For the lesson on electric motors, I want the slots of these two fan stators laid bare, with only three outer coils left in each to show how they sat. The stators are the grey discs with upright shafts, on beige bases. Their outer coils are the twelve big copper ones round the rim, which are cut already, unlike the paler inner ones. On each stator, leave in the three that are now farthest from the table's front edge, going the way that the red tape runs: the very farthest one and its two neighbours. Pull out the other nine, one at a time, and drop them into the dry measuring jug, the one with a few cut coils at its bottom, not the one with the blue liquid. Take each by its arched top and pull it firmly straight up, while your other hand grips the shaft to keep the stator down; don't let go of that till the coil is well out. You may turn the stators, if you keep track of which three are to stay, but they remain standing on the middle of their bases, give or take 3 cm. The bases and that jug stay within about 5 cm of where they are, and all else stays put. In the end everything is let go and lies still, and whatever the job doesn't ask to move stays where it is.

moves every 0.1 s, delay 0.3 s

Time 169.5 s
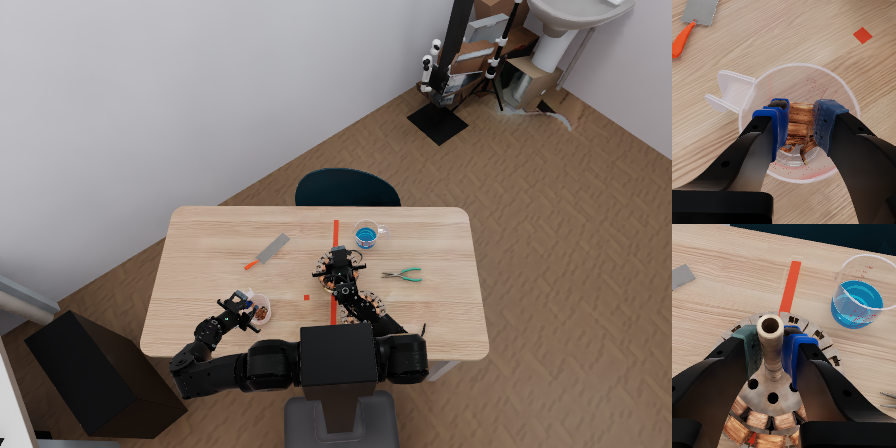C561 R492800389490555583599496515014e537779312 L425817355543563565583502444018e408745290

R498504497497500502490e492502493 L500502500
R498503497e491503492
R497500498500500502527
R497498500501500502527
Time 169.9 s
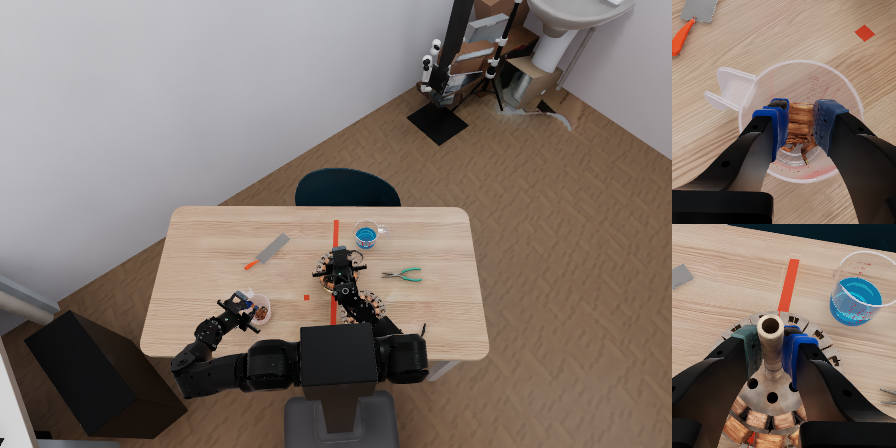C561 R492800389490556582599497515014e535780310 L425818355543563565582502444018e408746290

R498497501501501502521
R498495502
R498496502
R498496502
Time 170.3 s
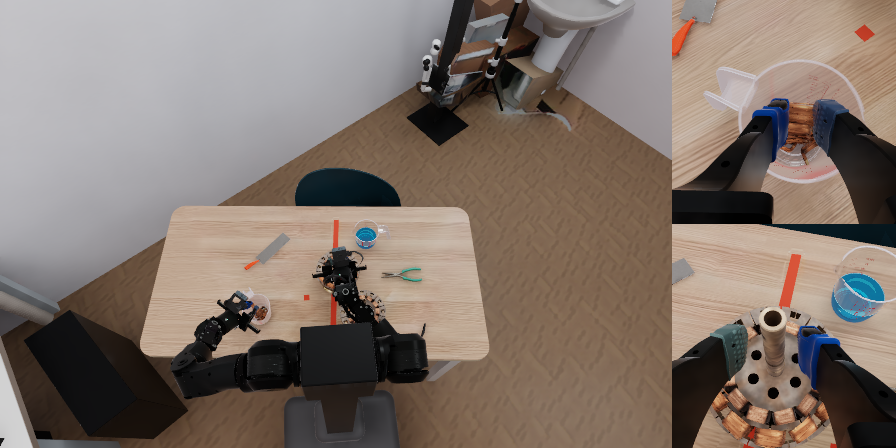C561 R492801388490557582599496515039e533781308 L425818355543563565582501443018e408746290

R498495502
R498496502
R499496502
R499497502
R500498501
hold
